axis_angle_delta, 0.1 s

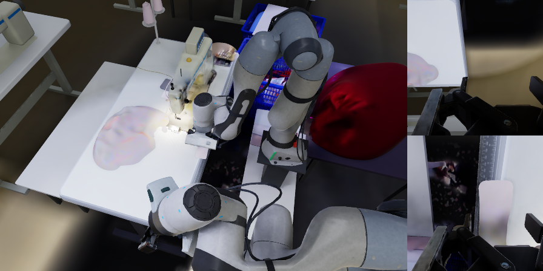R 344 -175 49, 2 -2 -100, 100 8 1, 77. L 349 335 394, 46 -1 -89, 1 100 0, 88. Camera 136 519 1184, 16 -55 -82, -96 -28 0

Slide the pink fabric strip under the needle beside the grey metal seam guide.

right position: 0.2 0.8 -2.4; rotation: 0.81 0.52 -0.28 1.6; gripper: 7.8
